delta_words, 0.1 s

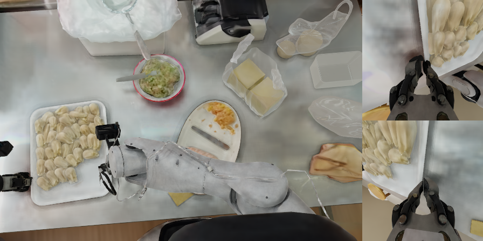R -217 985 153, -40 91 8, 89 37 25, 0. L -475 987 107, 36 92 16, 93 -37 2, 0. Camera 1005, 0 95 30, 100 0 0

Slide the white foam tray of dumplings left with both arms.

R left 11 up 3 near 7 ccw 1 tipleft 1 L left 2 down 1 tipright 1
